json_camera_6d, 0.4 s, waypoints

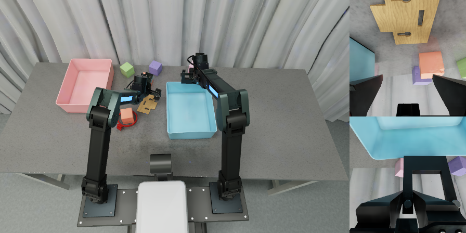R 114 -222 1030, -2 -27 96, -100 -3 -2, 16. L -140 -151 1116, 20 -26 94, -94 -32 11, 85. Camera 993, 1 -49 -87
{"right": {"position": [0.114, -0.222, 1.030], "rotation": [-0.032, 0.961, 0.274, -0.999, -0.027, -0.024], "gripper": 0.016}, "left": {"position": [-0.140, -0.151, 1.116], "rotation": [-0.274, 0.909, 0.313, -0.940, -0.322, 0.112], "gripper": 0.085}}

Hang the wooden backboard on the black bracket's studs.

{"right": {"position": [0.111, -0.231, 1.042], "rotation": [0.018, 0.943, 0.333, -0.999, 0.033, -0.039], "gripper": 0.000}, "left": {"position": [-0.152, -0.132, 1.167], "rotation": [-0.280, 0.960, 0.014, -0.950, -0.279, 0.141], "gripper": 0.086}}
